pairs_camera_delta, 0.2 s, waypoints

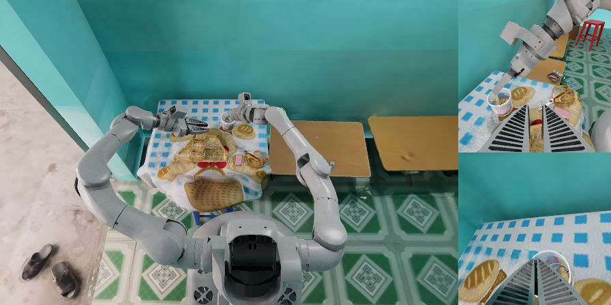R -9 -205 1460, -42 -13 90, 90 2 43, 0. L -107 -115 1279, 78 5 62, 33 81 -48, 21. Camera 1502, -2 -51 -86

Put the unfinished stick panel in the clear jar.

R: position x=+1 y=+7 z=+12 rotation rx=+0.1 ry=+0.3 rz=-0.1 grip=-1 | L: position x=+0 y=+1 z=+0 rotation rx=-0.1 ry=+0.0 rz=+0.2 grip=+1
